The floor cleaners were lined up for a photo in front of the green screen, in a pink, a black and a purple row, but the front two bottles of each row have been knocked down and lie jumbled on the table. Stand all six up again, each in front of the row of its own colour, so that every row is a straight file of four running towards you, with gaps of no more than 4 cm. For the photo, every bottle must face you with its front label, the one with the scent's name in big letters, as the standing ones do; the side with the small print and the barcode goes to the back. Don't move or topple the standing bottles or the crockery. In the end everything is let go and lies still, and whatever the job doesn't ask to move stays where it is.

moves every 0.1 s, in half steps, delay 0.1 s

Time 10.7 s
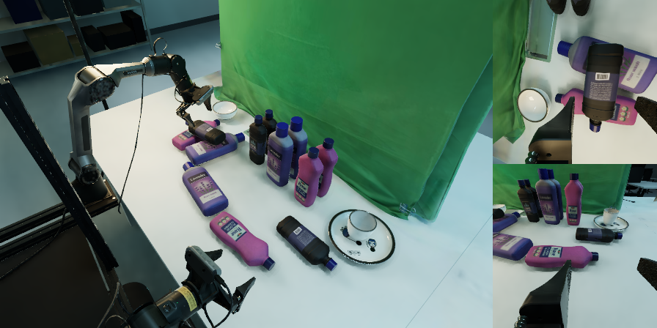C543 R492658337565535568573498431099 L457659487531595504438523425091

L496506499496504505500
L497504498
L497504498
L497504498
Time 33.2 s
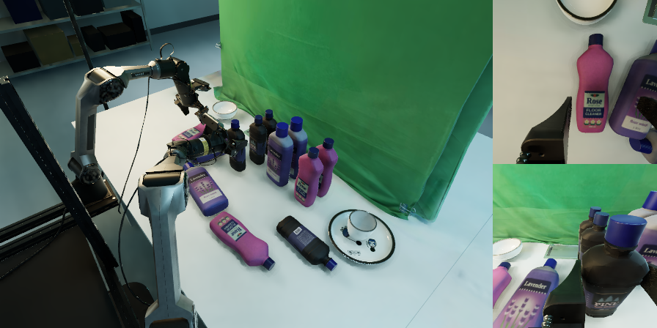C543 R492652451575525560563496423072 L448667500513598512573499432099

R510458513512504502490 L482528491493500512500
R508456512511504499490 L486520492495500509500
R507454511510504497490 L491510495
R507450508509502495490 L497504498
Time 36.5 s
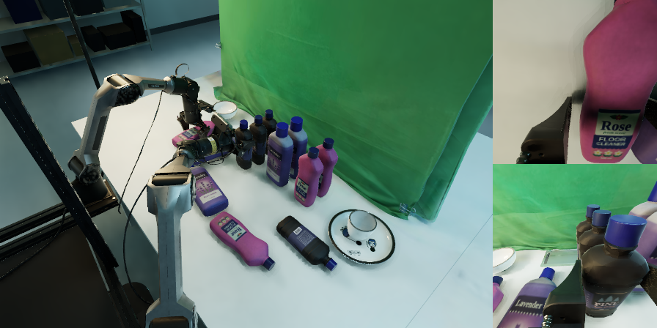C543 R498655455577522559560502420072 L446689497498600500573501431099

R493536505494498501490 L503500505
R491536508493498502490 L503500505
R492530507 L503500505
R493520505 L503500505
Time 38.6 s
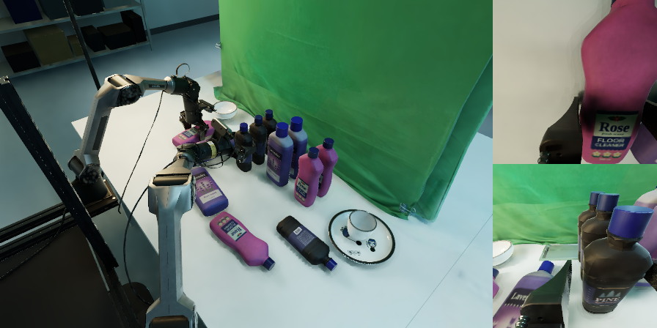C543 R497661455577525559561498421098 L446689498498600500572501431079

R458458469 L499408494513498487490
R456452462506502499500 L495384491517498482490
R466458465506504499500 L493394492515498484490
R473454463506502499500 L492396481515496481490
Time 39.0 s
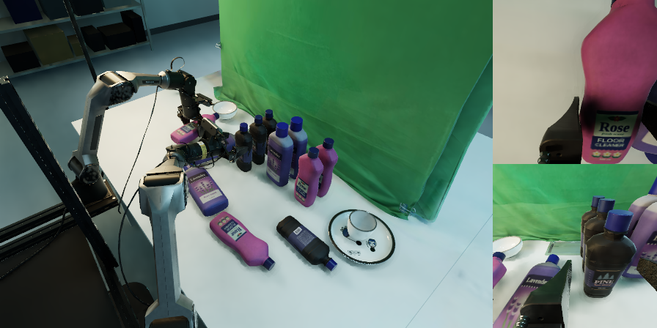C543 R488656450576525560563498422098 L446676497505600506572501431079

R477448461506498499500 L488398470515496481490
R478444460507498501500 L487398464515496478490
R487422449510488497500 L497388449518498468490
R494402437511480496500 L508380432521500461490
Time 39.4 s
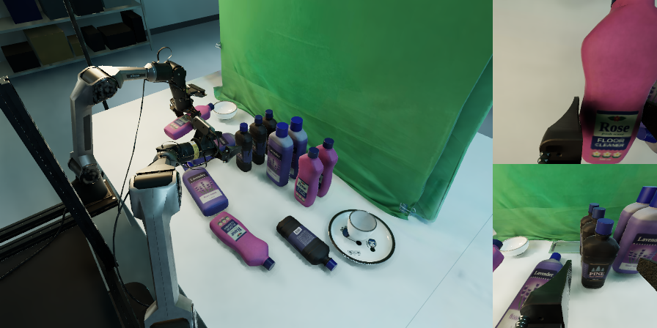C543 R484650444574525563565499424098 L442666491510599511573500431079

R504400434514476496500 L520392424519502457490
R512406440514476498500 L529406428515504456490
R520418442511478499500 L532418434512506456490
R517444460508486499500 L528436456509504466490
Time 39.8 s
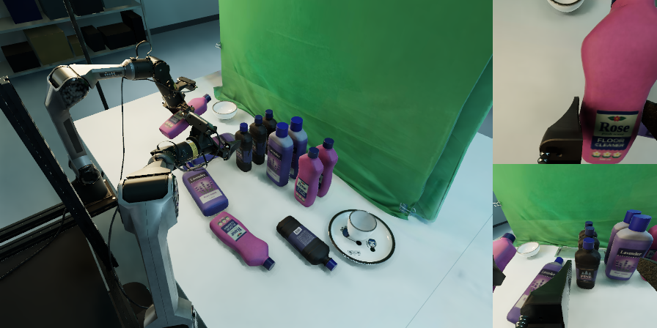C543 R484635433564521574576502435098 L443654478529594516570491429079

R519450457508488499500 L532438456509506466490
R522448446508488499500 L536438452510506462490
R528442436511486499500 L542434441511508457490
R523450452510490500500 L535438456510506465490
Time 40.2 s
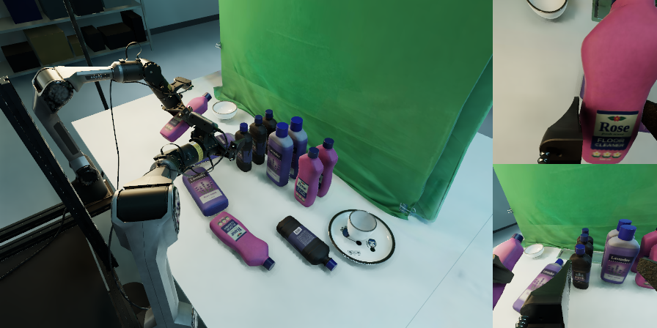C543 R487629425558519579580504440098 L446651470539591516566485426079

R523454449510490500500 L536438457509506463490
R525456440508490499500 L540436453508508461490
R530454430510490500500 L545434444506510457490
R523460449508494499500 L539438457506506461490
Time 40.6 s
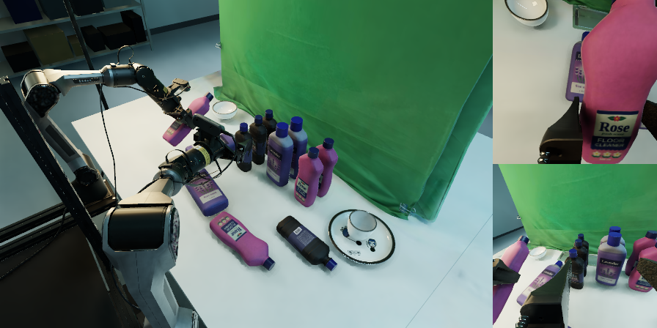C543 R491623416553516583583506445098 L450647462551585514559478423079

R522464446508494499500 L538436459506504461490
R524466435507496501500 L540434456505504458490
R528464423509496502500 L545430446503506454490
R522468443507496501500 L538434459504504460490
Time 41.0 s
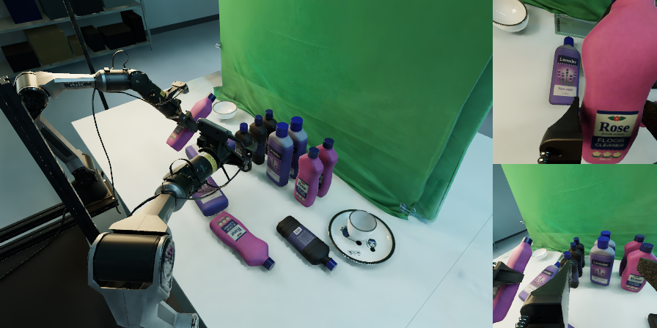C543 R494618405551514585585509448098 L455644453562578511552470420079

R523474442507498501500 L540432460502502458490
R525478433 L542430457502502456490
R528476420 L545426449500502452490
R522480441 L536430465500500459490
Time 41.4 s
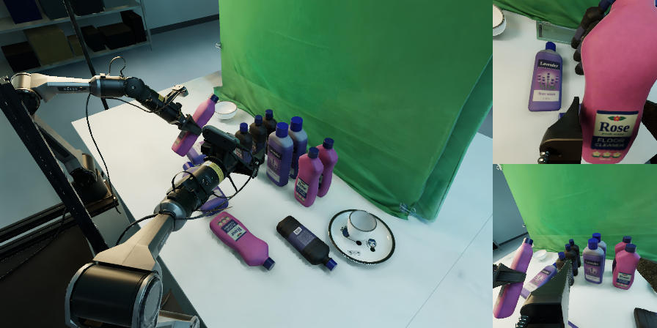C543 R499615394550513586585511449098 L460641443573568506543461418079

R522488441500502503500 L539430467500498459490
R526494432499506504500 L547428463499496456490
R529498418496508505500 L553426455499494450490
R522496441499506502500 L540432473500492459490
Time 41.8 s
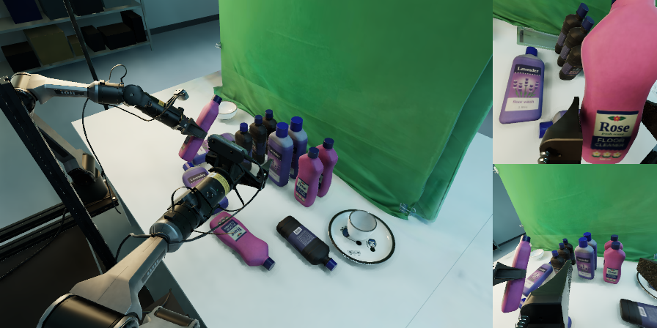C543 R502614384551515584584512447098 L466639436581558503536455418079

R522506443495508503500 L545442482501486463490
R528514436491512508500 L554452487502482466490
R534520425487516510500 L564458484500478464490
R534528425486518512500 L563458489505480468490
